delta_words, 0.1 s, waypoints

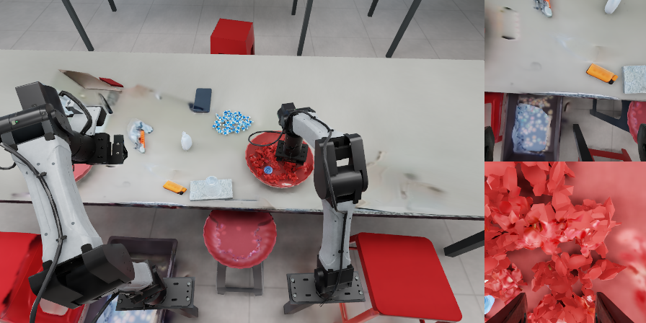R 174 795 523, 7 100 3, 97 -6 -25, 46. L -339 531 375, -1 89 45, 100 -1 4, 98. Camera 844, 0 83 56, 100 0 0

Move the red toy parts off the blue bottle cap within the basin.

R left 54 up 35 away 5 tipaway 3 ccw 1 tipleft 3 open 1 L right 0 tipaway 0
